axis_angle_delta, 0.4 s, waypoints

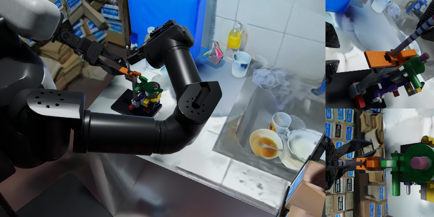R 431 36 254, -17 69 -70, -97 -24 0, 7. L 454 110 138, 51 -64 -58, -82 -16 -55, 17. Camera -143 -708 1068, 46 46 -76, 71 -70 0

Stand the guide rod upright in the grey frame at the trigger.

right position: -0.1 0.3 -0.7; gripper: 0.0
left rotation: 0.71 0.66 0.23 0.1; gripper: 1.7
